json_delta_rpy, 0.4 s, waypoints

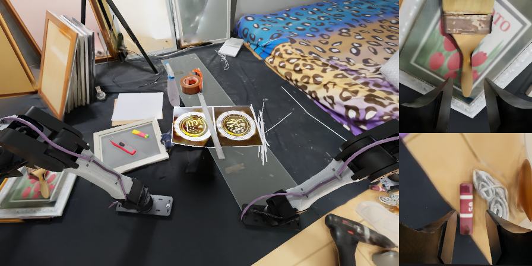R 146 -684 45, -6 -70 -71, -100 7 2, 38. L 45 648 124, 31 27 -91, 69 -73 2, 42. Camera -194 10 722, 61 6 -79, 10 -100 0

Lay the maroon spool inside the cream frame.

{"right": {"position": {"x": 8.0, "y": 0.8, "z": -30.0}, "rotation": {"roll": 1.4, "pitch": -0.2, "yaw": 0.1}}, "left": {"position": {"x": 1.0, "y": -0.1, "z": -0.2}, "rotation": {"roll": -0.2, "pitch": 0.1, "yaw": -0.2}}}
